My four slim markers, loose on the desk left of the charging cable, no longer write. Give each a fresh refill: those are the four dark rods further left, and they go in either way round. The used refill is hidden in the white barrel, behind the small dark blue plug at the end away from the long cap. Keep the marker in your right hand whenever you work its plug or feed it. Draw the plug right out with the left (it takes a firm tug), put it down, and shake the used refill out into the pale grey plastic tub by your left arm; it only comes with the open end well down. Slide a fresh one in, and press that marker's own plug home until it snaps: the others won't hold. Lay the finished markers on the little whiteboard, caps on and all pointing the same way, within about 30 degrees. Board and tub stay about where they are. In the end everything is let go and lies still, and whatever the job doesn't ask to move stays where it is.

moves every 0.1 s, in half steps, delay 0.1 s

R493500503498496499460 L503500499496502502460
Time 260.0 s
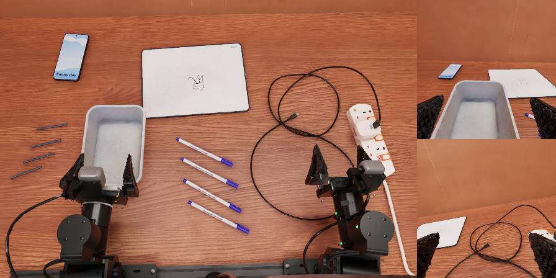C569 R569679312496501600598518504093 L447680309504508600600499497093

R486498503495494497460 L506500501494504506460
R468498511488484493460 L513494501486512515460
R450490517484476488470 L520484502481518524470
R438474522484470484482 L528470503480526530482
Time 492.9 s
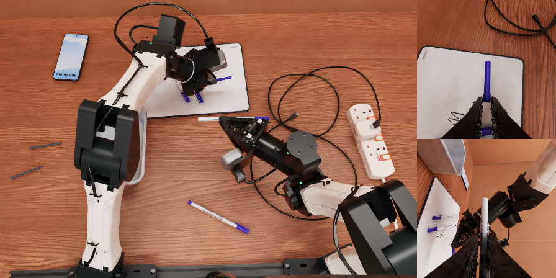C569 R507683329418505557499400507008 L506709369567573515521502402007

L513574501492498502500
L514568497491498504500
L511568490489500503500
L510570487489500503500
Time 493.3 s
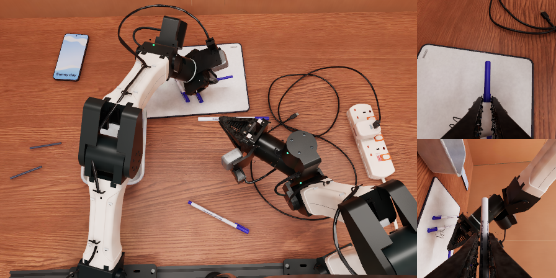C569 R507683329418505557499400507008 L507712371567573517522502402007

L510570487489500503500
L507570484486500503500
L508574479486500503500
L507574481486500503500
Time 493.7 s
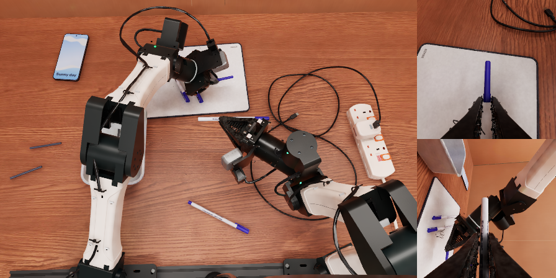C569 R507683329418505557499400507008 L507714372567572517522503402007

L506570478486500503500
L505570475484500504500
L505568475484500504500
L506568474484500504500
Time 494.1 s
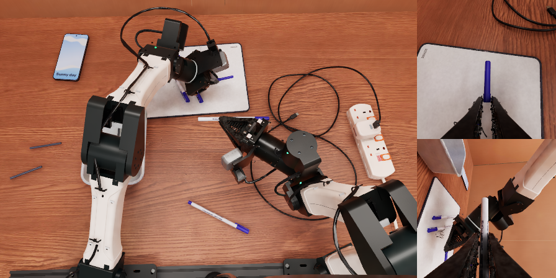C569 R507683329418505557499400507008 L507715373567572518522504402007

L505564475485500502500
L505562475485500502500
L505556475486500503500
L503536483492500502500
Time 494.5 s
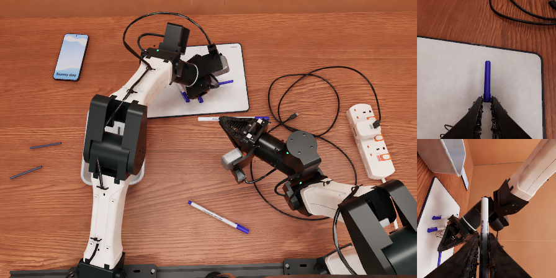C569 R507683329418505557499400507008 L508721371566573515522500402007

L503512495
hold
hold
hold
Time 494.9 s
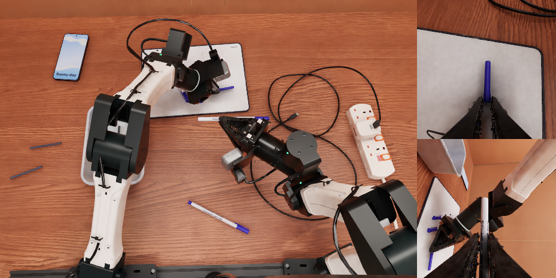C569 R507683329418505557499400507008 L508724369566574513522498402007

L500498500500500500514
L498498499500500500513
L498498499500500500507
hold
